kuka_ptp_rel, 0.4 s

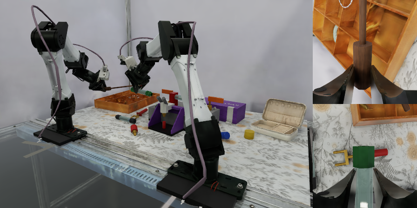R joints 54 123 105 -23 -13 -34, 327 178 150, 27 73 -63, 95 -8 31, 21. L joints 33 76 41 -14 47 97, 335 415 131, 78 -34 -52, -62 -30 -73, 20. Camera -482 -471 350, 81 53 -26, 55 -84 -1

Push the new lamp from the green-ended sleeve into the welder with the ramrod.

R: PTP_REL {A1 3.64, A2 2.35, A3 0.16, A4 0.00, A5 -0.93, A6 3.80}
R: GRIP(0.0)
L: PTP_REL {A1 1.80, A2 -0.47, A3 2.32, A4 -10.19, A5 -3.00, A6 -0.18}
L: GRIP(0.0)
